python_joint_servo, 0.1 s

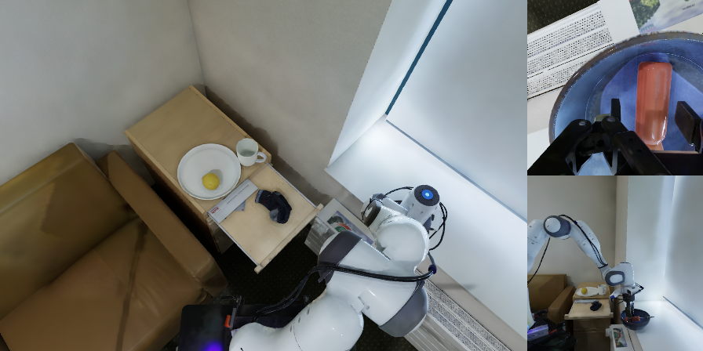R joints -44 34 -2 -112 -8 153 29, 449 -468 93, 4 -14 -99, 93 36 -1, 56. Camera 66 46 1290, 44 -1 -90, 1 -100 2
arm.servo_j([-0.761, 0.594, -0.035, -1.957, -0.136, 2.673, 0.510])
arm.gripper.move(0.056)

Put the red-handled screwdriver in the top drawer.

arm.servo_j([-0.762, 0.614, -0.036, -1.948, -0.136, 2.709, 0.511])
arm.gripper.move(0.017)
